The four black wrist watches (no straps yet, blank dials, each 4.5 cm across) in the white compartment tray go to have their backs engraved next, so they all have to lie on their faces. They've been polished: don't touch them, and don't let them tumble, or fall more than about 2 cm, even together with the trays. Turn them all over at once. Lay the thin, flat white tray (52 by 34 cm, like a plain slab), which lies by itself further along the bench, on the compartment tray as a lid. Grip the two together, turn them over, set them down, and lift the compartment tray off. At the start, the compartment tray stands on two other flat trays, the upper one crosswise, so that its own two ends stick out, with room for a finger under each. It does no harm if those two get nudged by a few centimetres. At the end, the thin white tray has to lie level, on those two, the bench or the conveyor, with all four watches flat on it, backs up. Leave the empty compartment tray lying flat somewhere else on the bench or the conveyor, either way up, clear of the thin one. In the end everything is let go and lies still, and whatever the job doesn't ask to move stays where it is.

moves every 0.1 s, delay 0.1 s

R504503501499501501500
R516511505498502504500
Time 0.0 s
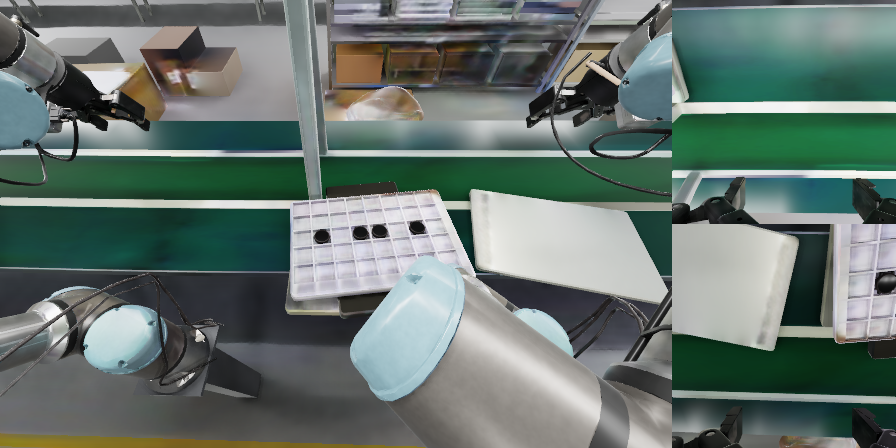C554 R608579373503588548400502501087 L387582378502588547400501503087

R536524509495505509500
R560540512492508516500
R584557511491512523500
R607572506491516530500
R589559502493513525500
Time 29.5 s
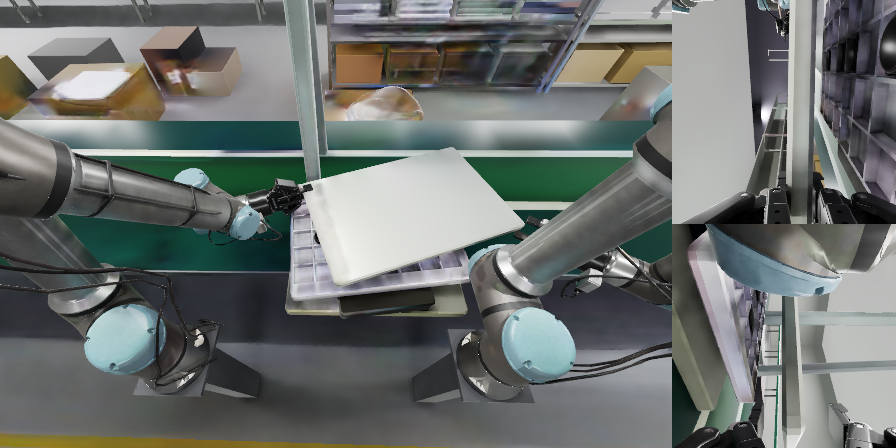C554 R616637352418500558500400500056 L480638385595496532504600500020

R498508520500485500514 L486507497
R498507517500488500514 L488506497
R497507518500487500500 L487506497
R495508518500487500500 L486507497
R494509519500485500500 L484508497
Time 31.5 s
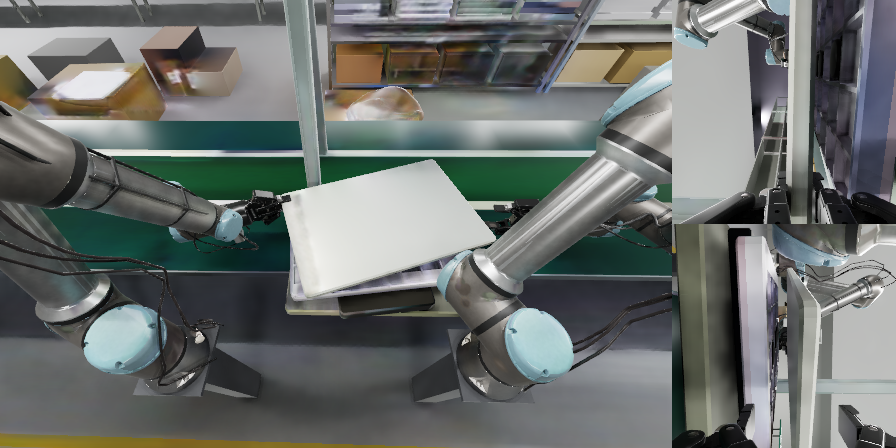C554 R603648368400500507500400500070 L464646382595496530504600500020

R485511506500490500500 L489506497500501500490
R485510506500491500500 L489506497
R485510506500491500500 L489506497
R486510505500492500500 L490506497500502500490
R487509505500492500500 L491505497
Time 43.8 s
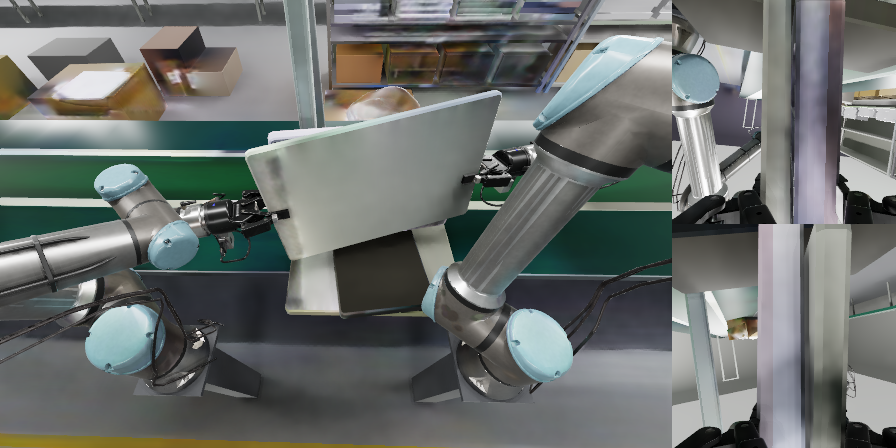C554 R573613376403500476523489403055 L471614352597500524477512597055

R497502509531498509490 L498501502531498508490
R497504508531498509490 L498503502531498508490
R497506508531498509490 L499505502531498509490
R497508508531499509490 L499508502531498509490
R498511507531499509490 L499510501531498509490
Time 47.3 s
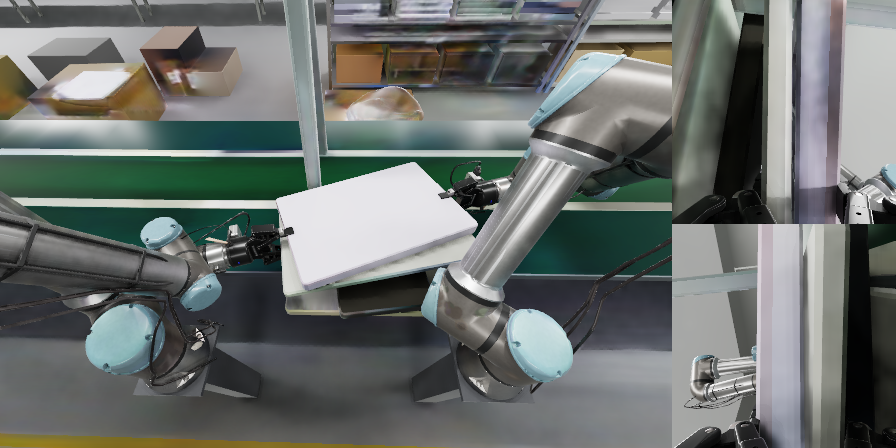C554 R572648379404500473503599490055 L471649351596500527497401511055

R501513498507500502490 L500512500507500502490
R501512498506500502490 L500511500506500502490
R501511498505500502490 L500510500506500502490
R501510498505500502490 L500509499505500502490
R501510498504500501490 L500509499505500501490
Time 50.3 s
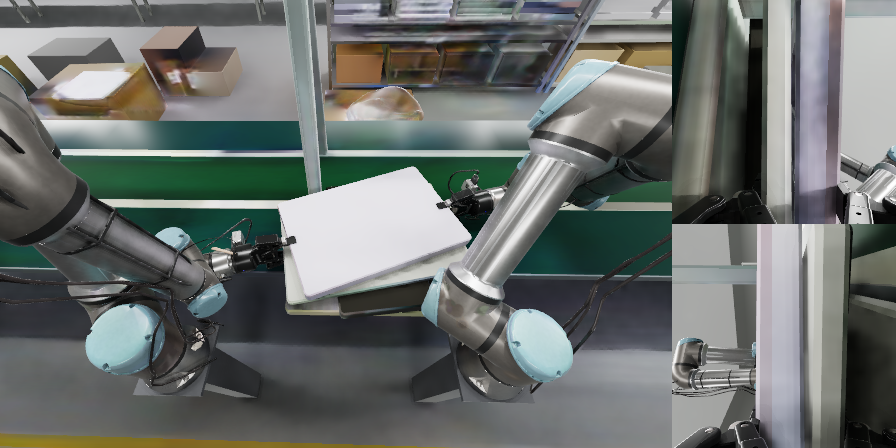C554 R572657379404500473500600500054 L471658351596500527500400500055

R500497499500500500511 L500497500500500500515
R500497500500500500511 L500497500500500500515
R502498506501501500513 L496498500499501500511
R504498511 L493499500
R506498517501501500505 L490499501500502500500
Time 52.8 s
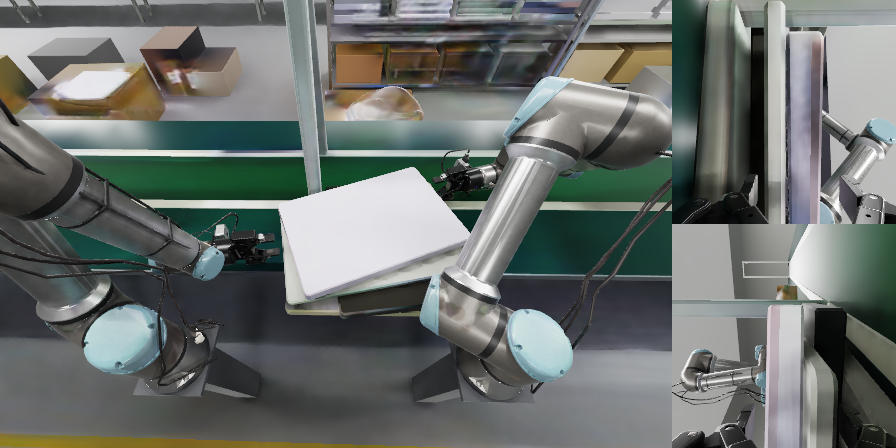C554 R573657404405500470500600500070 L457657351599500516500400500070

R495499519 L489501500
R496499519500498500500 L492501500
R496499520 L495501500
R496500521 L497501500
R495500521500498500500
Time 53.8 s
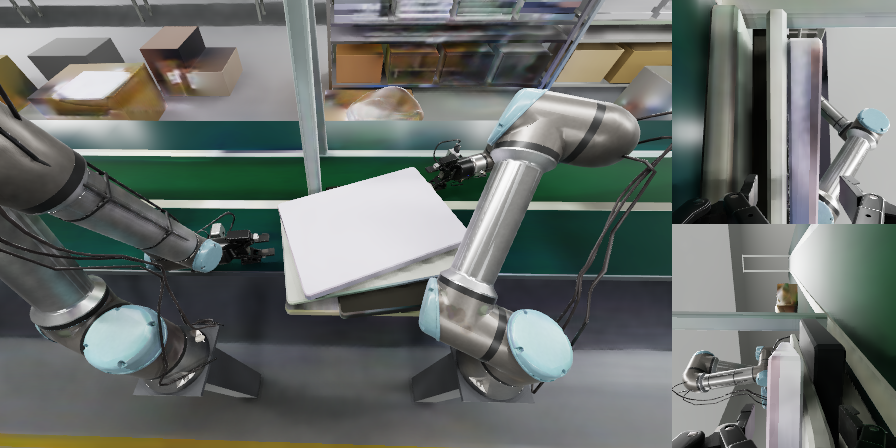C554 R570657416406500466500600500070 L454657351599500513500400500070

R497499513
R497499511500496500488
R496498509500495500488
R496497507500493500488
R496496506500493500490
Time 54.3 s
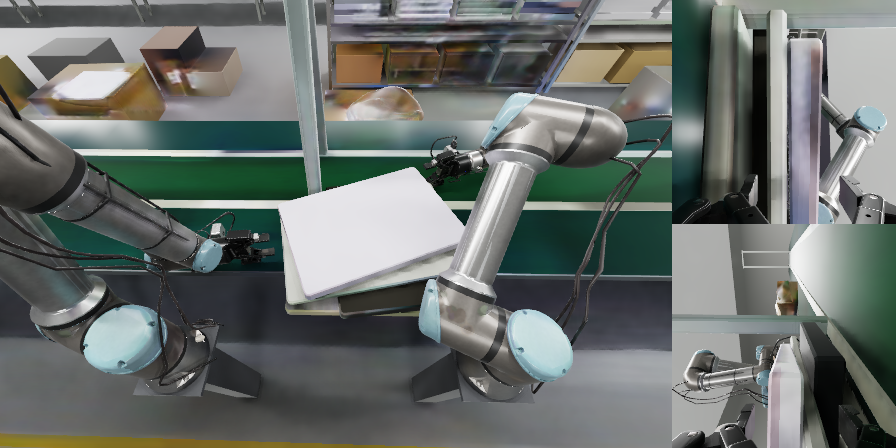C554 R569656420407500463500600500065 L454657351599500513500400500070

R496496505500493500500
R496496504500493499500
R497497503500494499500
R497497503500494500490
R498497503500495500490
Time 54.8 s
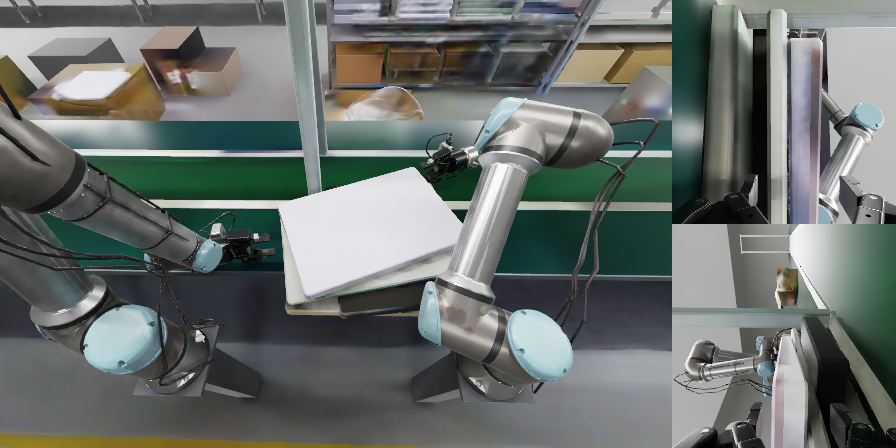C554 R568655421410500456500600500058 L454657351599500513500400500070

R498498503500495500490
R498498503500495500490
R498498503500496500500
R498498503500496500500
R498497502500496500500
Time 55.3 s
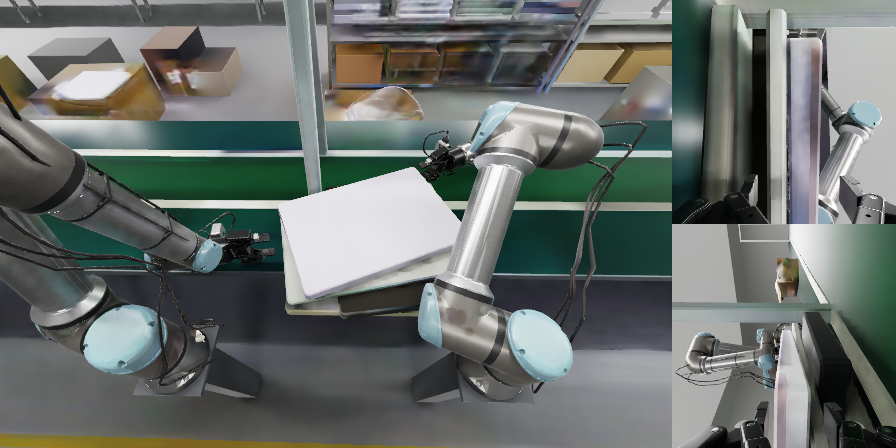C554 R567655422412500452500600500048 L454657351599500513500400500070

R498497502500496500500
R498497502500495500500
R498497503500495500500
R498498503500495500500
R498498503500496500500
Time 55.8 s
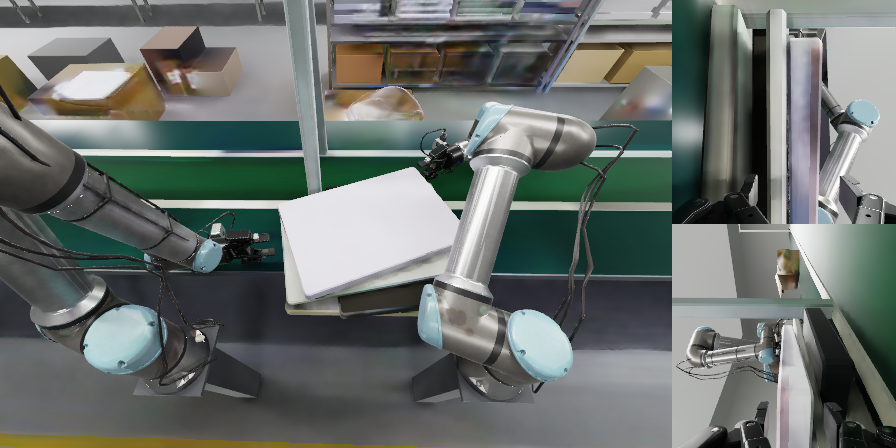C554 R566654423415500448500600500048 L454657351599500513500400500070

R499498502
hold
hold
hold
hold
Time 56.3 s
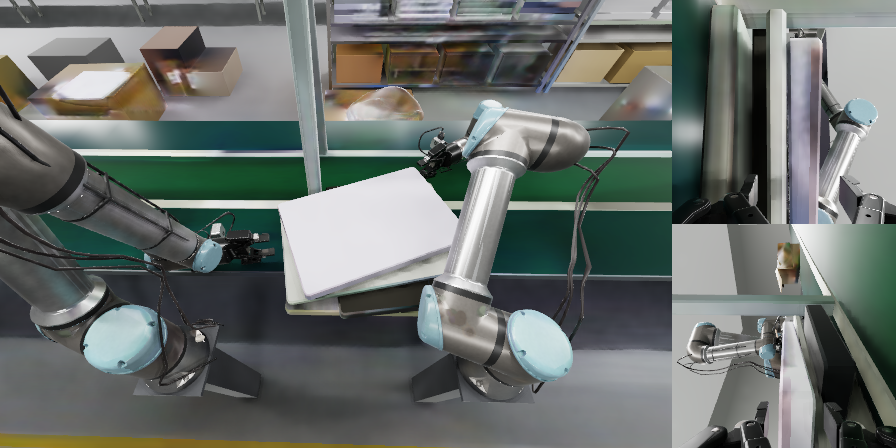C554 R566654423416500446500600500048 L454657351599500513500400500070

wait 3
R495501496
R489501493
R484501490
R481499489
R480499488
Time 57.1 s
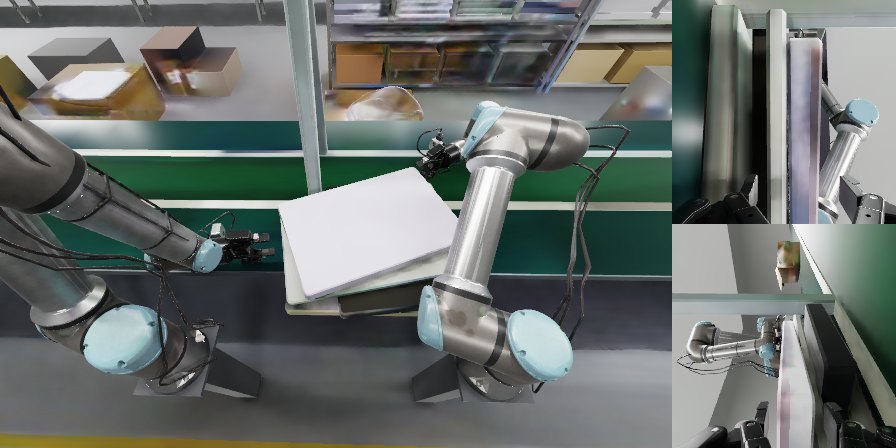C554 R564654422416499446500600499048 L454657351599500513500400500070

R483499490
R482499489
R482499489
R480499488
R482499489
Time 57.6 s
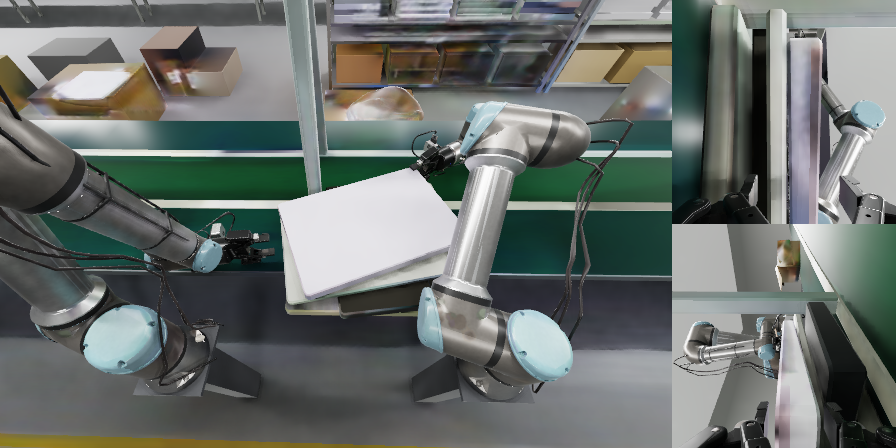C554 R559654419416499446500600499048 L454657351599500513500400500070

R486499492501500500460
R491499495501500500460
R495499497501500500460
R497499499
R499499499500500500465
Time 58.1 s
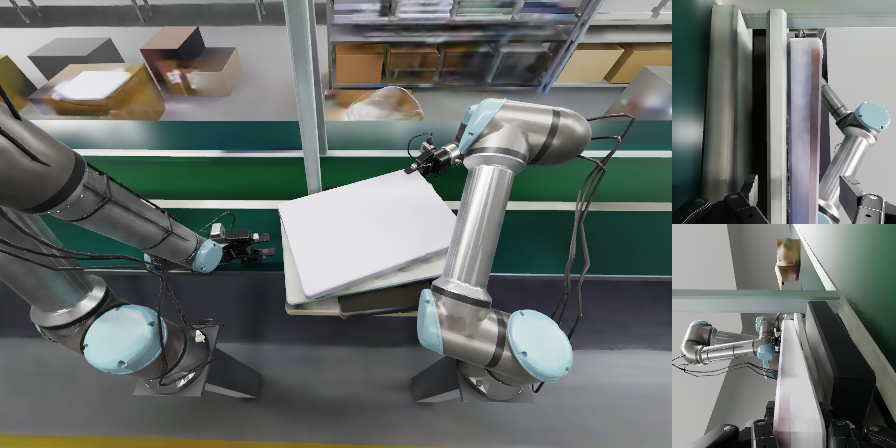C554 R555654416416500446500600500034 L454657351599500513500400500070

R499498500500500500468
R500497500500500500468
R500495500500500500468
R500491500
R500486500
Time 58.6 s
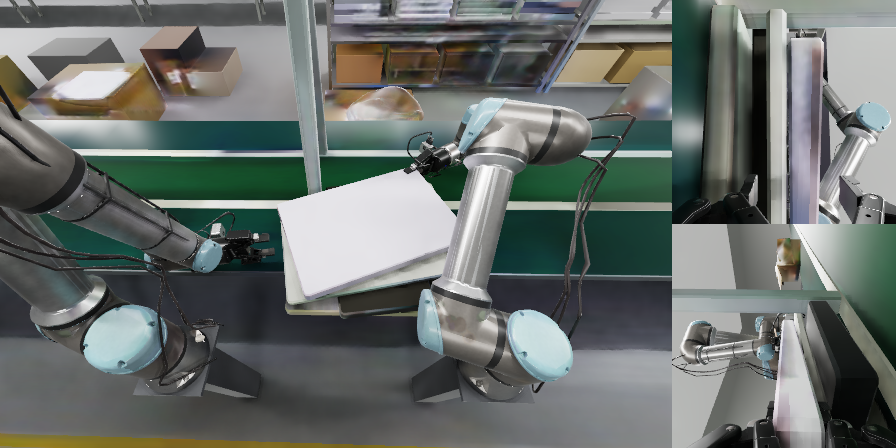C554 R555654416416500446500600500033 L454657351599500513500400500070

R500482500
R501479500
R501483501
R501482500
R501481499500498500490
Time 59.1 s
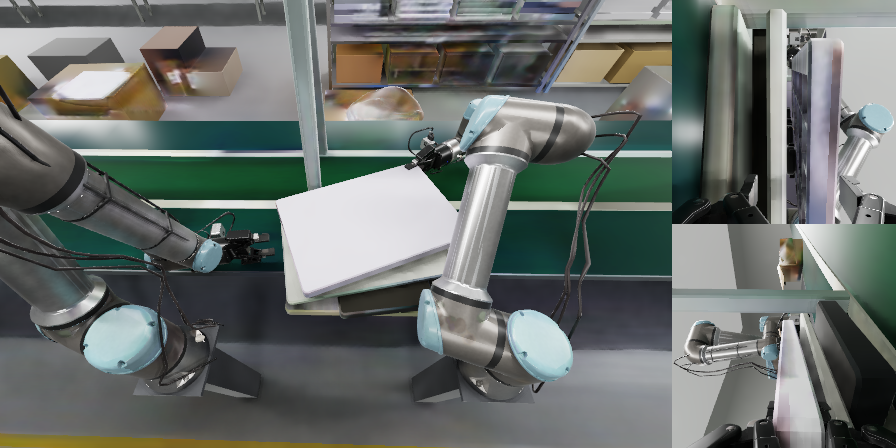C554 R554649416416500446500600500033 L454657351599500513500400500070

R501480499499497500490
R501482496499491500490
R501485493500486500490
R501490493500485500490
R501496493499486500490
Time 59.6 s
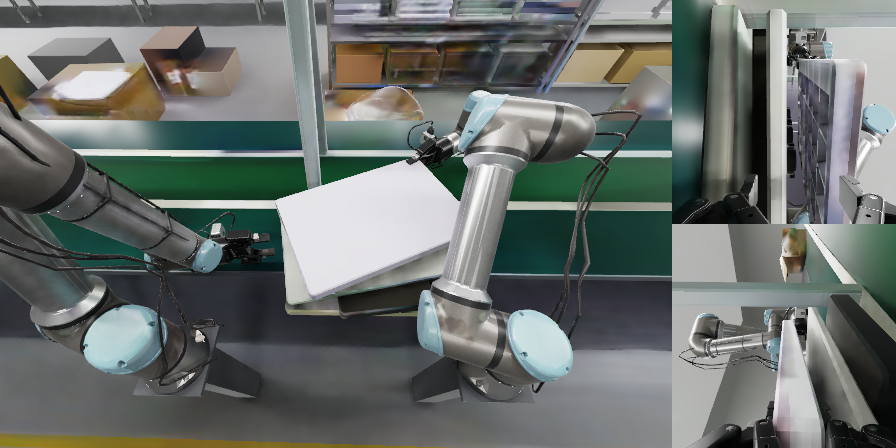C554 R554643415419500441500600500033 L454657351599500513500400500070

R501498494499488500490
R501499495499489500490
R501500495499490500490
R501500496499492500490
R501501498499494500490
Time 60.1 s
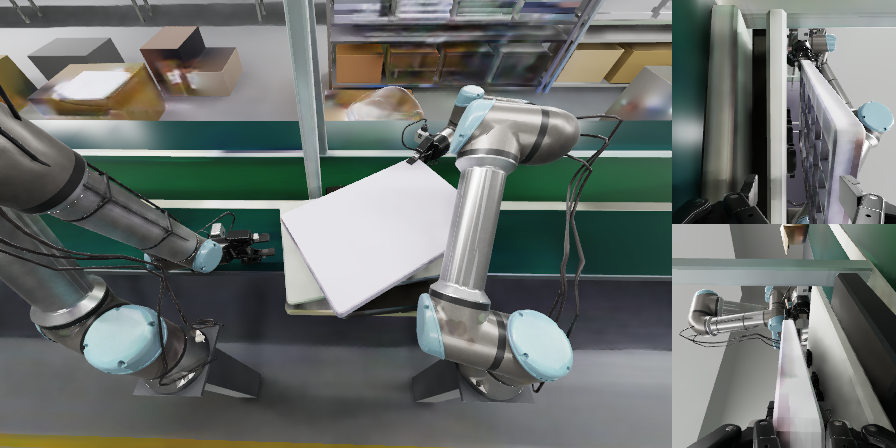C554 R554642413428500430500600500033 L454657351599500513500400500070

R501501499500496500490
hold
hold
R501502500
hold
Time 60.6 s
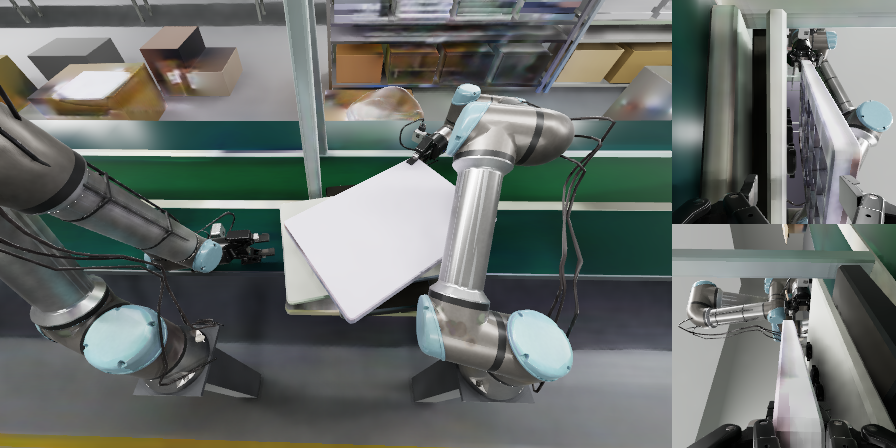C554 R555642413431500428500600500033 L454657351599500513500400500070

hold
hold
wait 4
R504499501500502500490
R514499503500504500490
R531499506500509500490
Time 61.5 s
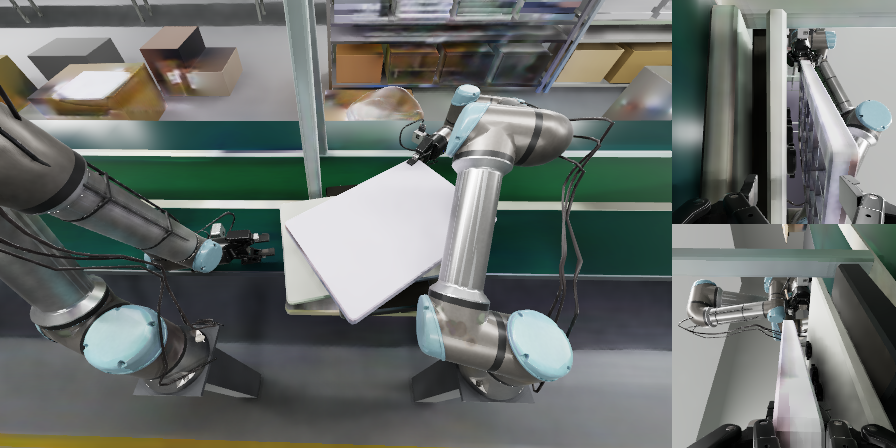C554 R555643413431500428500600500033 L454657351599500513500400500070

R552498508500515500490
R574498509500521500490
R596498508500527500490
R615498504500532500490
R632497497500537499490
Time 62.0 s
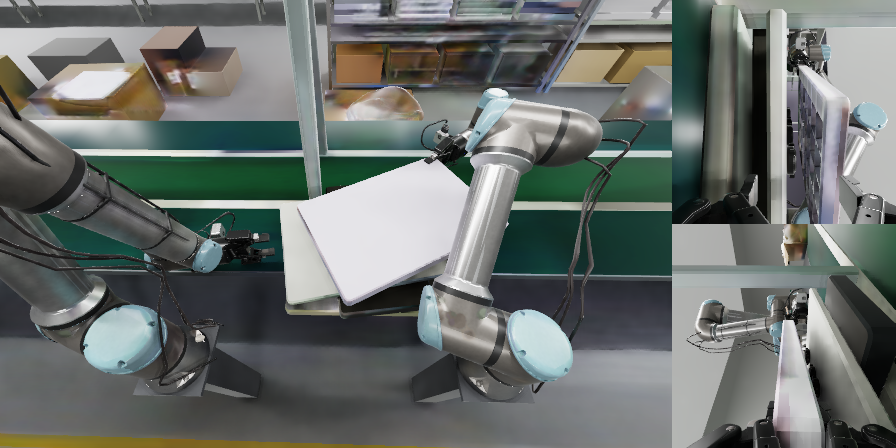C554 R572642415420499441499600499033 L454657351599500513500400500070

R605497495500529499490
R615497486500533499490
R624498476500536499490
R600498478501529500490
R613498466501534500490
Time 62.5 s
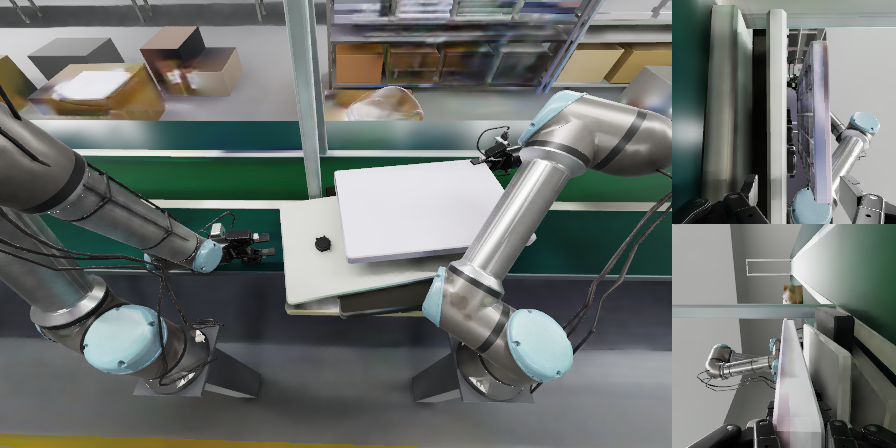C554 R608642413404499472500600499033 L454657351599500513500400500070

R622498454501538500490
R598498460500531500490
R608499447500536499490
R613499434500539499490
R589499444500532499490
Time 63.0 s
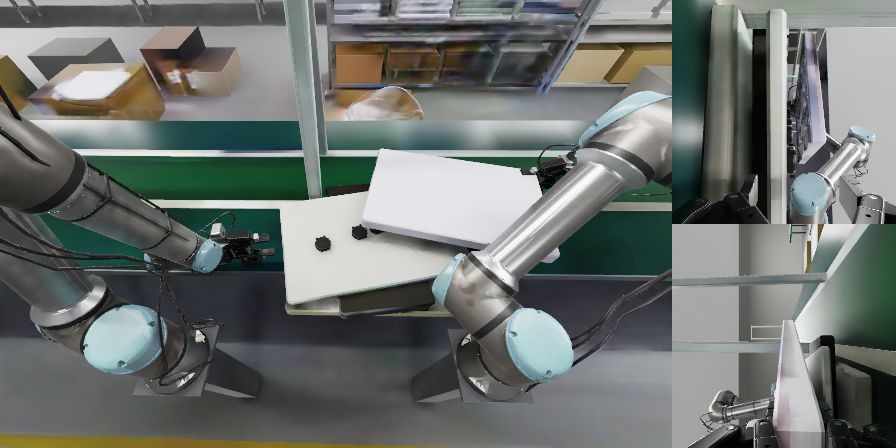C554 R644642399401499511499600500033 L454657351599500513500400500070

R595499431500536499490
R595499420500539500490
R575499434500531500490
R577499423500534500490
R574499415500536500490
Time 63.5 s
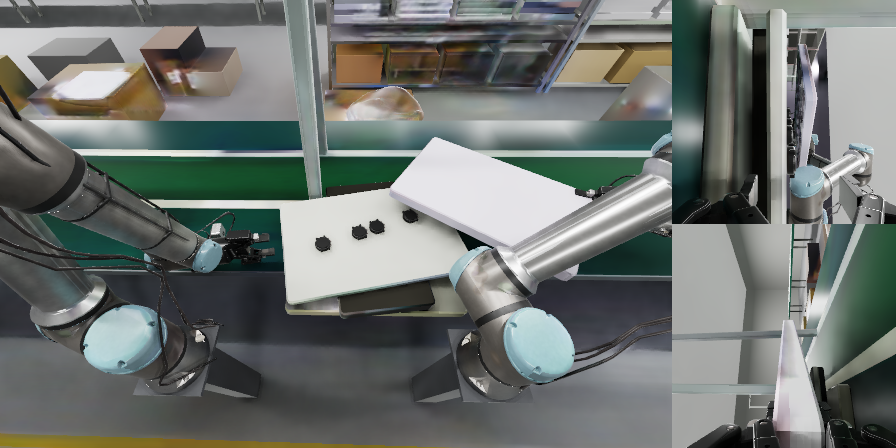C554 R671642377411499546499600500033 L454657351599500513500400500070

R573500405500538499490
R569500400500539499490
R560500402500538499490
R550500409500534499490
R539500421500530500490
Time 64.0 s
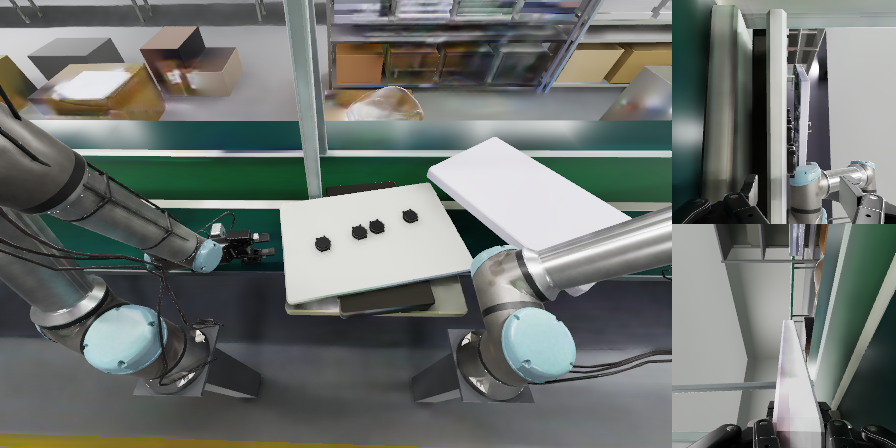C554 R690642352433500574500600500033 L454657351599500513500400500070

R529500435500524500490
R519500453500517500490
R511500470500511499490
R506499483500506499490
R503499491500503499490
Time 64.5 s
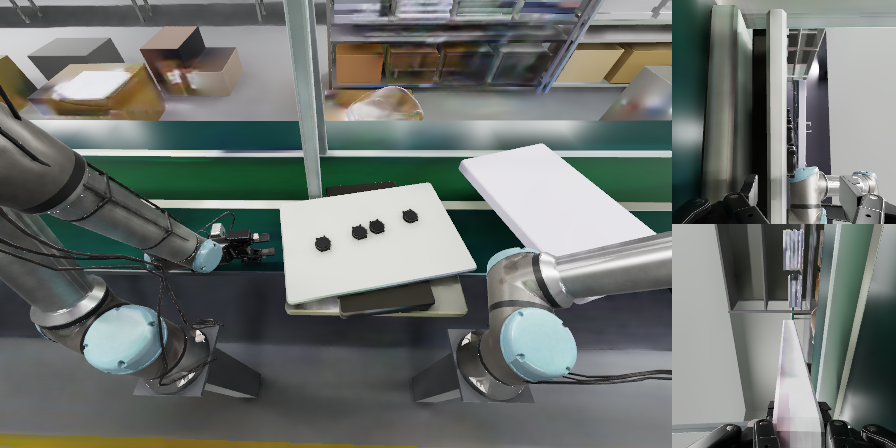C554 R698642334452499588499600500033 L454657351599500513500400500070

R502499496
R501499498
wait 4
R500506501
R500512501
R500518501
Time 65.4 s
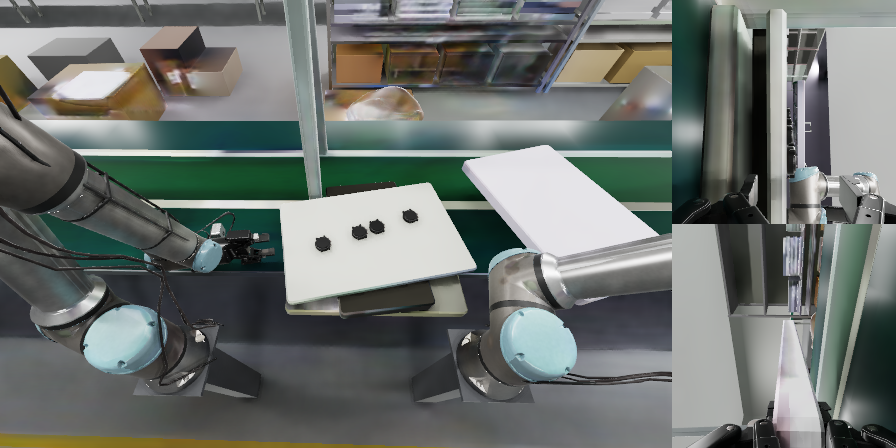C554 R699642332453500589501600500033 L454657351599500513500400500070

R500523501
R499525500
R499526500
R499526500
R499526500
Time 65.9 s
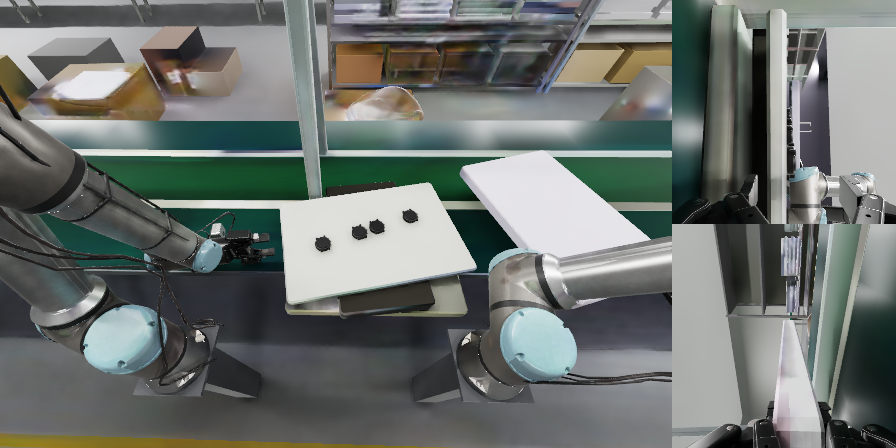C554 R699649332454500589501600500033 L454657351599500513500400500070

R500521500
R500521501
R500521501
R500523501
R499525501
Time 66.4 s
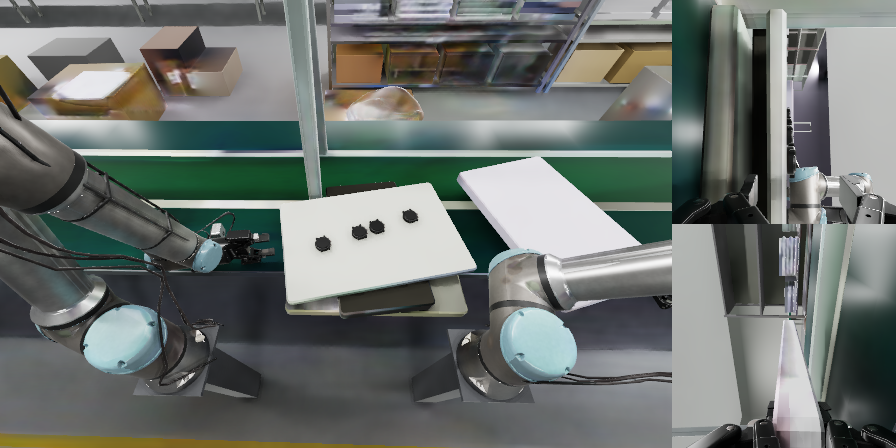C554 R699655332454500589501600500033 L454657351599500513500400500070

R499526501
R499526501
R499526501
R499526501501500500490
R499521501
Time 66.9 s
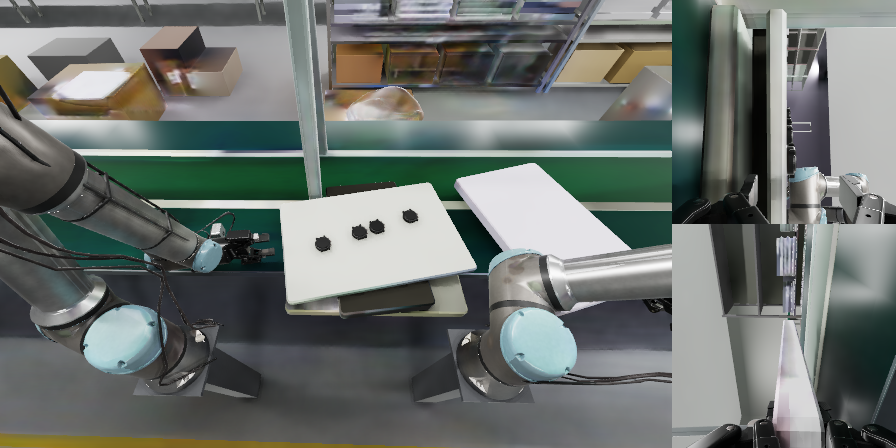C554 R699662332454500589501600500033 L454657351599500513500400500070

R500520500
R500518500
R500518500
R500518500
R500517500
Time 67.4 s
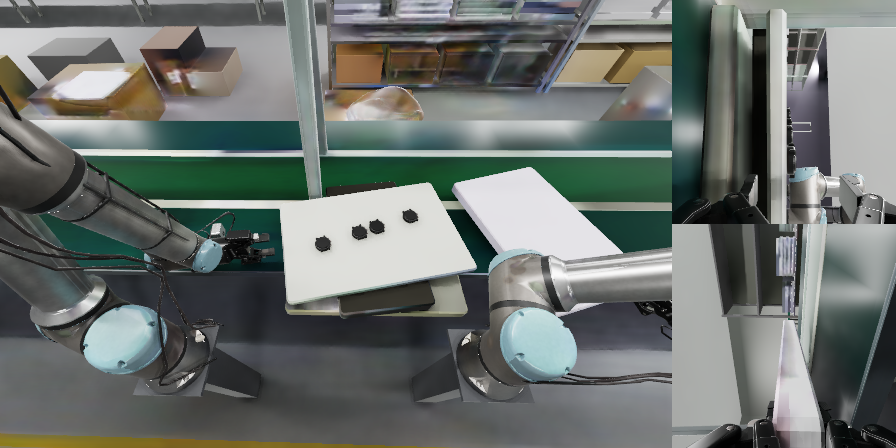C554 R699667332454500589501600501033 L454657351599500513500400500070

R500516500
R500514500
R500513500
R500512500
R500511500
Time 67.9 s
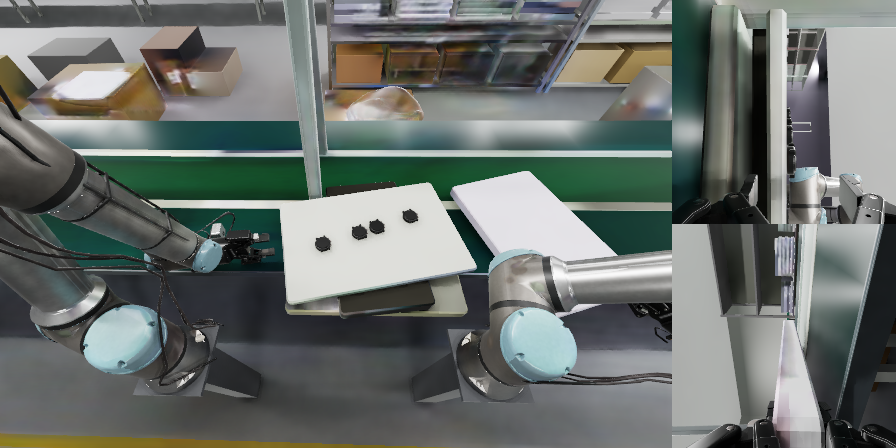C554 R699672332454500589501600501033 L454657351599500513500400500070

R500510500
R500509500
R500509500
R500508500
R500507500
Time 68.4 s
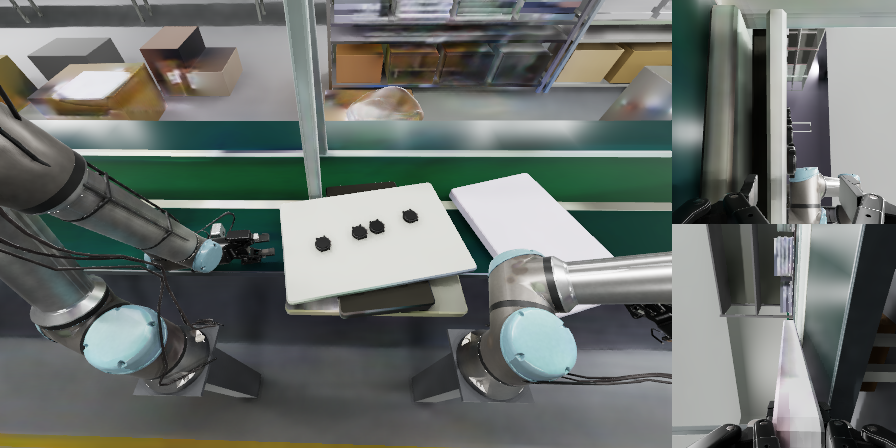C554 R699674332454500589501600501033 L454657351599500513500400500070

R500507500
R500506500
R500506500
R500506500
R500506500
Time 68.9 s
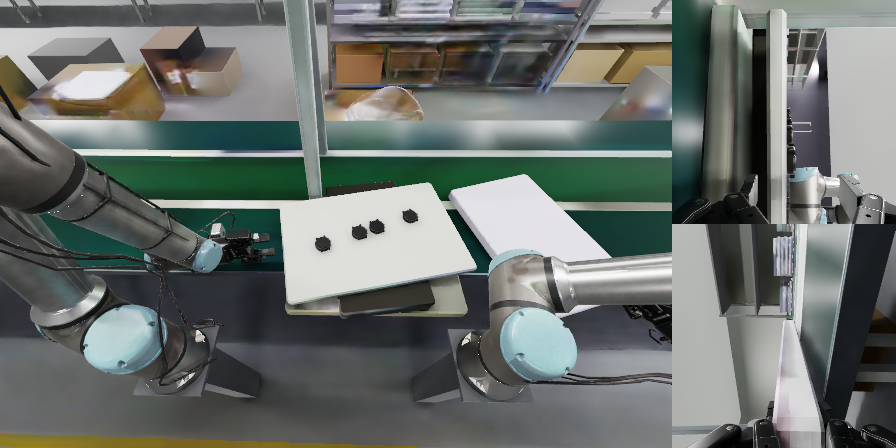C554 R699676332454500589501600501033 L454657351599500513500400500070

R500506500
R500506500
R500506500
R500506500
R500506500
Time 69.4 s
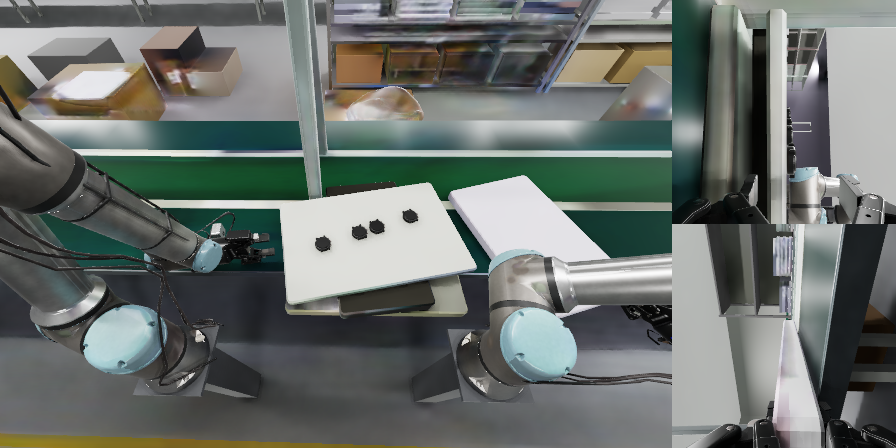C554 R699677332454500589501600501033 L454657351599500513500400500070

R500504500
R500503500
R501503500
R501502500
R501502500
hold
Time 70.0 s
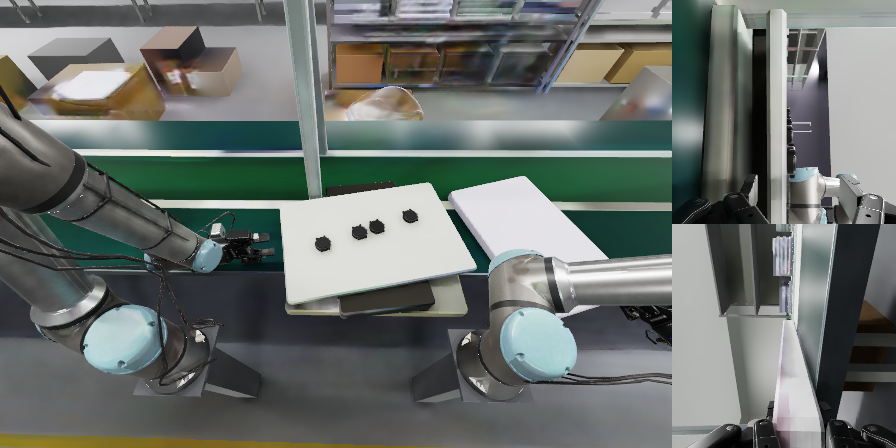C554 R699678332454500589501600501033 L454657351599500513500400500070

hold
R499500501500500499524
R499500501500500499524
R499499501500500499524
R499499501500500500524
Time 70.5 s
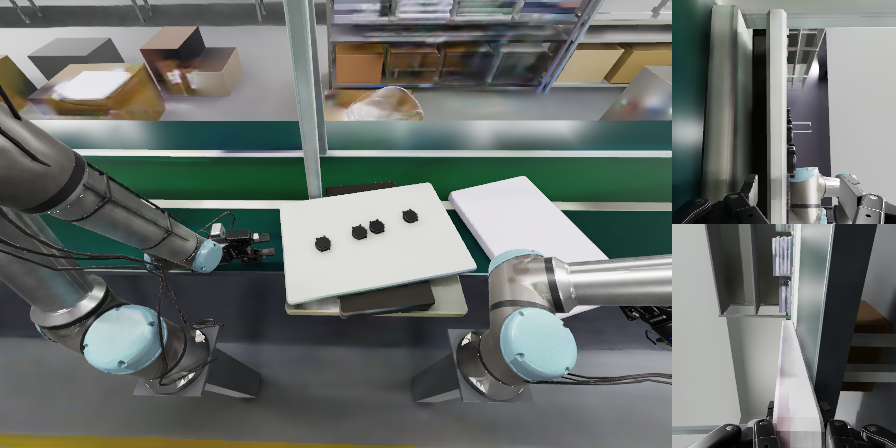C554 R699679332454500589501600501035 L454657351599500513500400500070

R502498495500500500519
R506498489
R509498484
R511499480
R512499478
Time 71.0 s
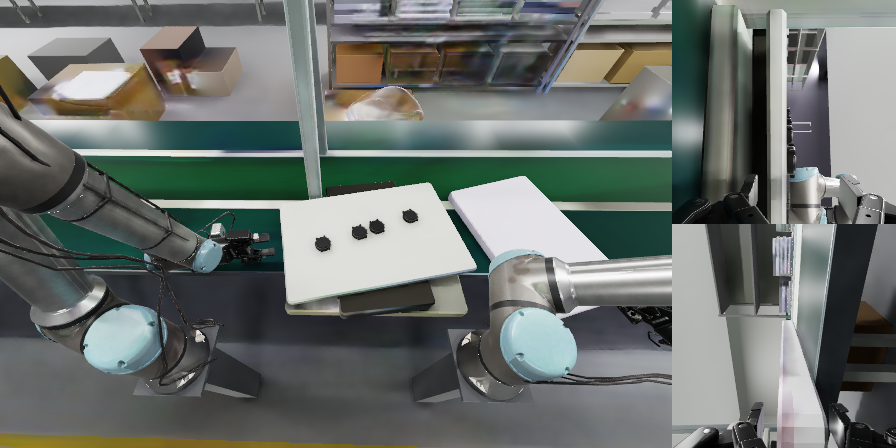C554 R700678330454500589502600501057 L454657351599500513500400500070

R511500478
R511500479
R510500480
R510500482
R509500483
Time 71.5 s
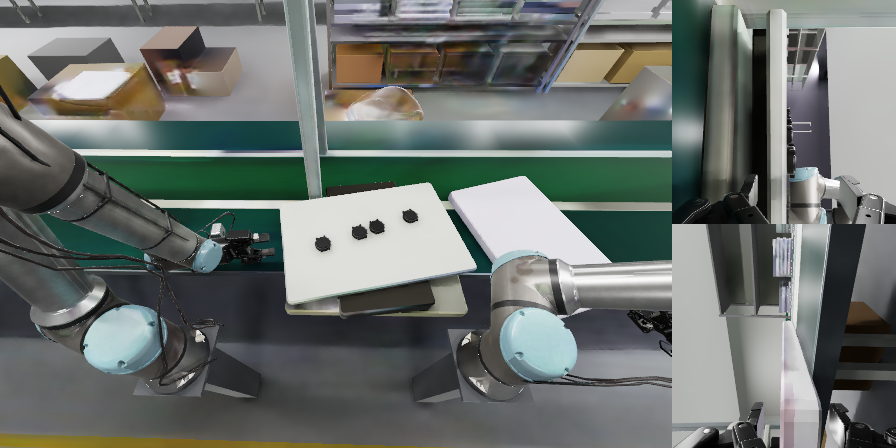C554 R703678324454500589502600501057 L454657351599500513500400500070

R508500484
R507500486
R506500487
R506501488
R505501489
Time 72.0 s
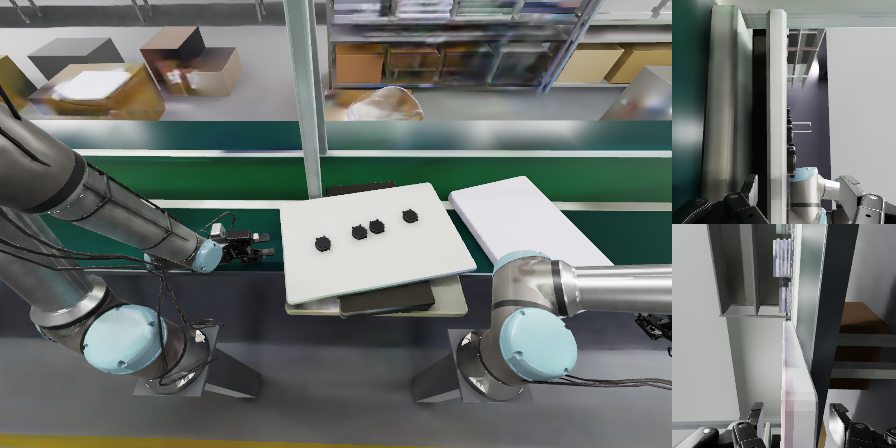C554 R706677320454500589502600501057 L454657351599500513500400500070

R505501490
R504500491
R504500492
R504500493
R503501494
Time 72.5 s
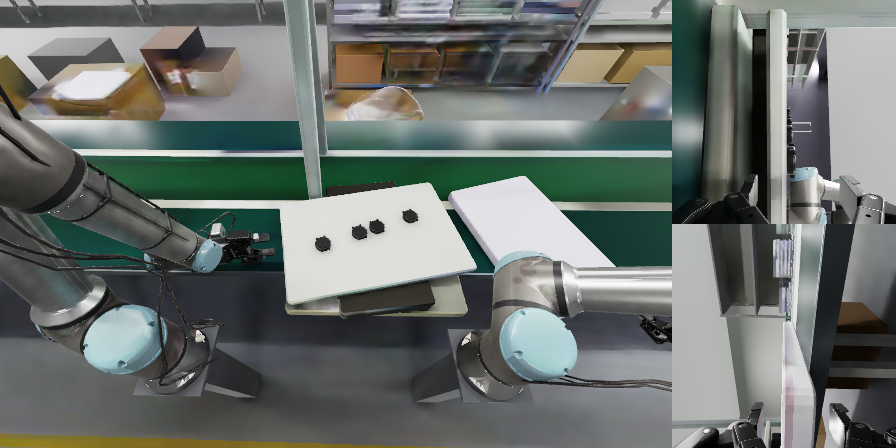C554 R707677318454500589502600501057 L454657351599500513500400500070

R503495495
R503489495
R502489495
R502490496
R501493497
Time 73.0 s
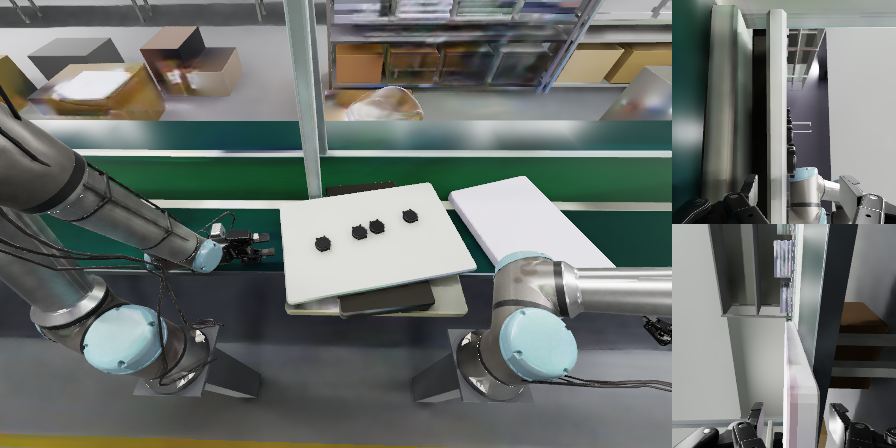C554 R708676316454500589501600501057 L454657351599500513500400500070

R501496498
R501498498
hold
hold
hold
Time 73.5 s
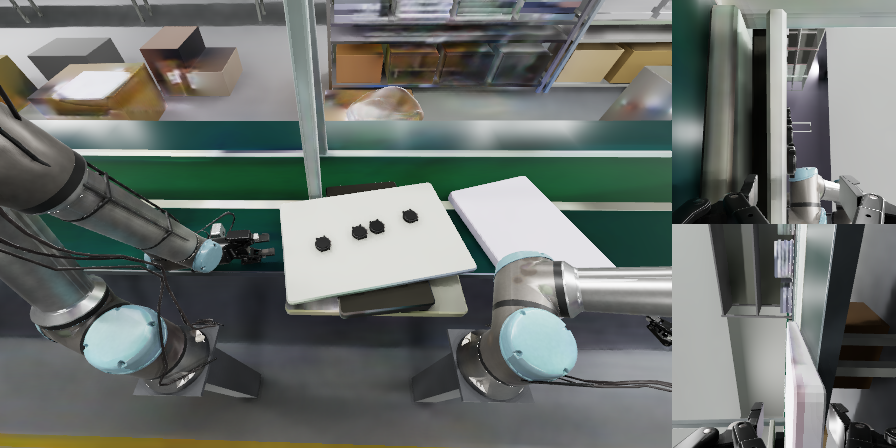C554 R708675316454500589501600501057 L454657351599500513500400500070

hold
hold
hold
hold
hold
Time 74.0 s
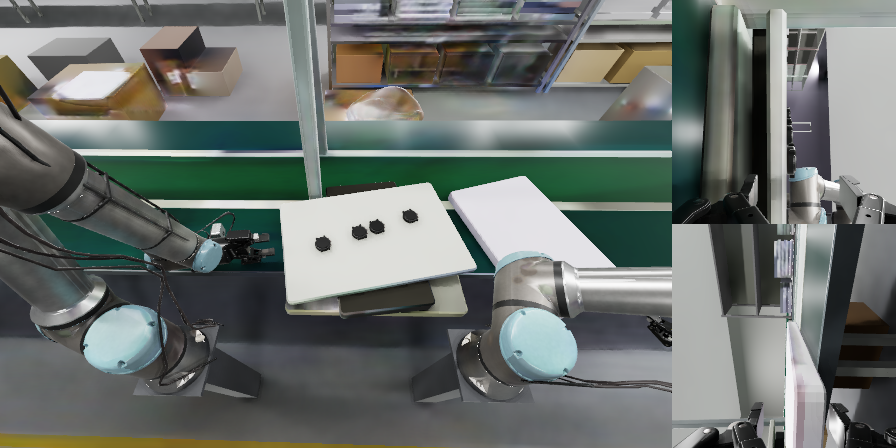C554 R708674315454500589501600501057 L454657351599500513500400500070

hold
hold
hold
hold
hold
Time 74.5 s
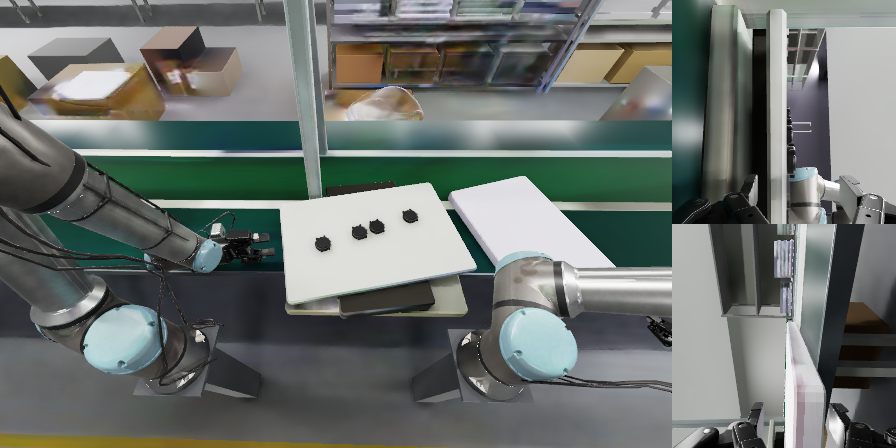C554 R708674315454500589501600501057 L454657351599500513500400500070

hold
hold
hold
hold
hold
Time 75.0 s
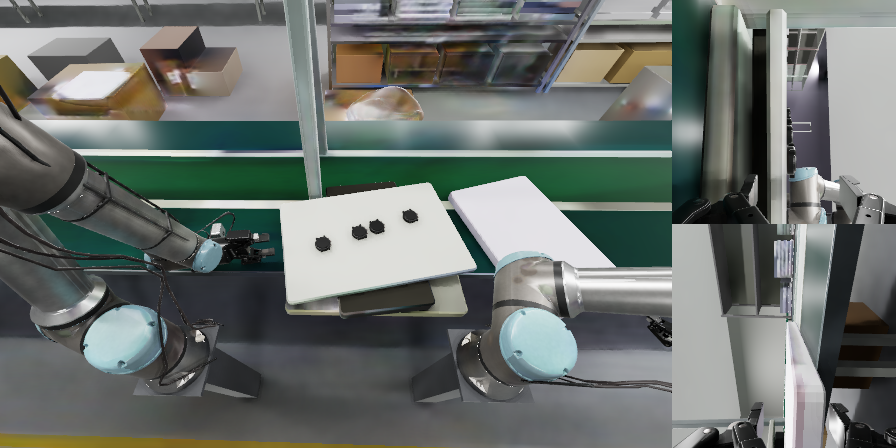C554 R708675315454500589501600501057 L454657351599500513500400500070

done
